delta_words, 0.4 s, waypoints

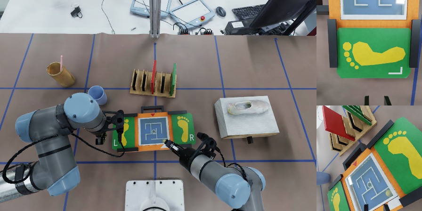R 62 674 79, -46 75 46, 67 64 -37, 28. L -223 693 135, -10 99 -1, 7 0 -100, 28. Camera 820, 2 94 35, 100 -2 0

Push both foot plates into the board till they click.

R right 22 down 23 away 26 tipaway 8 ccw 25 tipright 22 open 1 L right 0 close 1
